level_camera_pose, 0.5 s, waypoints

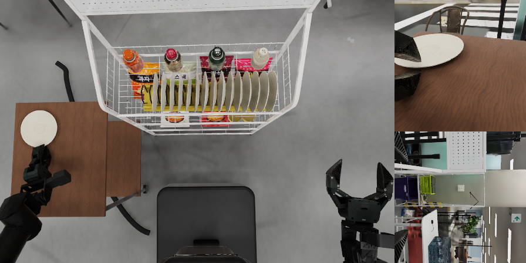R 400 733 10, 9 1 100, 100 0 -9, 94. L -661 1086 42, -25 59 77, 20 81 -56, 14. Camera 1097, -4 99 10, 100 4 0
R600683252509501600600500491094 L335772261475559577520581444014

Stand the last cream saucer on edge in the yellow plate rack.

R600683252509500600600500491094 L333771264475559577519581445000
